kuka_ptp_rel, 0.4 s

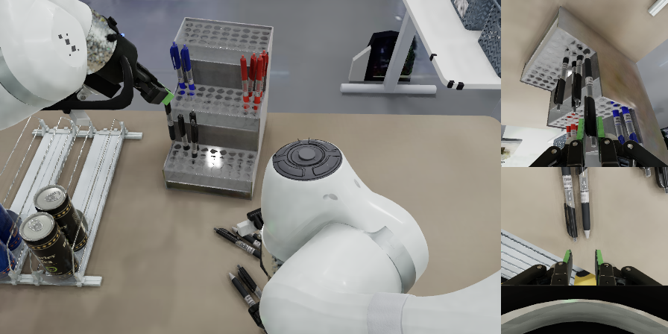R joints 23 -10 29 -145 10 131 14, 253 -73 64, -10 -3 -99, 52 -85 -3, 29. L joints -17 2 -3 -121 -36 149 -117, 612 148 205, 33 -48 -81, 82 58 -1, 15. Camera 8 5 719, 65 -2 -76, 0 -100 2

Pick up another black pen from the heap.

R: PTP_REL {A1 -0.04, A2 1.42, A3 0.69, A4 -0.15, A5 -1.86, A6 1.10, A7 0.61}
R: GRIP(27.9)
L: PTP_REL {A1 -0.02, A2 -0.03, A3 0.01, A4 -0.05, A5 0.00, A6 0.01, A7 0.00}
L: GRIP(0.0)
